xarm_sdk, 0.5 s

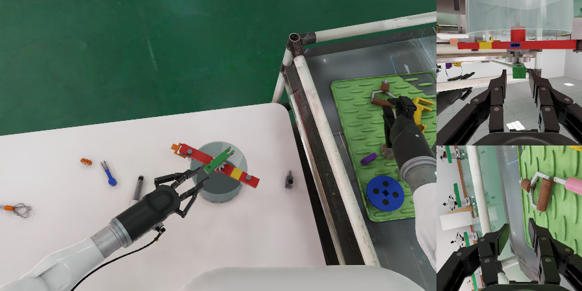R 678 -420 282, 89 -10 -44, -43 5 -90, 25. L 522 46 176, 65 -72 -26, 74 67 0, 28. Camera 235 -3 1037, 40 1 -92, 2 -100 0
right.set_servo_cartesian([677.7, -420.3, 281.7, -115.8, 0.1, -96.7])
right.set_gripper_position(222)
left.set_servo_cartesian([522.1, 45.7, 176.2, 179.0, 75.1, 131.1])
left.set_gripper_position(249)

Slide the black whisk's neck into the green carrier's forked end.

right.set_servo_cartesian([633.3, -470.8, 278.4, -131.0, -4.9, -95.1])
right.set_gripper_position(226)
left.set_servo_cartesian([522.1, 45.5, 176.4, 178.9, 75.1, 131.1])
left.set_gripper_position(256)
